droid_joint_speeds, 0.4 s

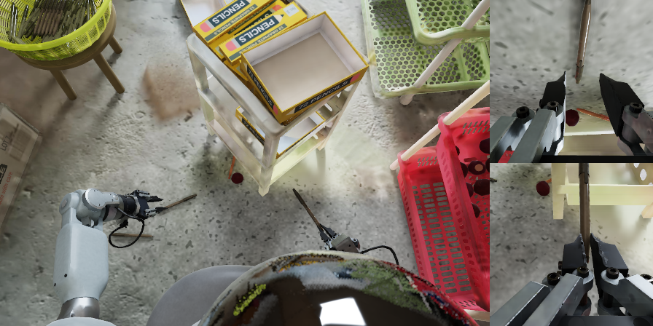R joints -75 28 -22 109 27 5 16, 297 -147 221, 66 49 -57, 64 -76 10, 7. L joints 66 -70 -45 -69 -147 4 -67, 342 324 70, 28 -47 -84, 86 51 0, 28. Camera 115 38 1232, 32 3 -95, 11 -99 0

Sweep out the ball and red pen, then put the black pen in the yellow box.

[-0.21, -0.65, 0.12, 0.76, 0.10, -0.03, 0.36, 1.00, 0.00, 0.00, 0.00, 0.00, 0.00, 0.00, 0.00, 0.70]
